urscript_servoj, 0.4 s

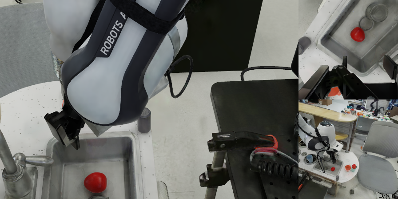R joints -5 45 -11 -116 16 164 19, 566 -192 110, 6 -7 -100, 73 68 0, 62. Camera 481 287 700, -3 -68 -73, -100 4 0
servoj([-0.0917, 0.7845, -0.1962, -2.0162, 0.2747, 2.8553, 0.3273])
rq_move(76)

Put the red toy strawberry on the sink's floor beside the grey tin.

servoj([-0.0349, 0.6076, -0.2529, -2.1849, 0.2323, 2.8373, 0.3273])
